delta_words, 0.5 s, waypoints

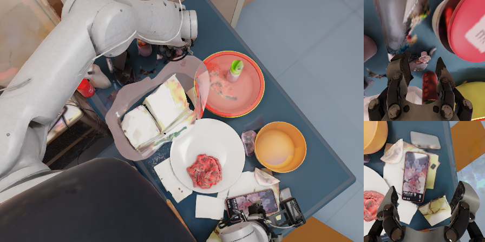R 247 910 -93, 47 87 18, 37 -1 -93, 101. L -12 997 489, -2 98 19, 100 0 10, 44. Camera 1032, 0 98 22, 100 0 0

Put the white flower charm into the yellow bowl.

R right 5 up 22 near 16 tipaway 1 ccw 3 tipright 3 open 1 L right 1 down 9 tipaway 0 close 1
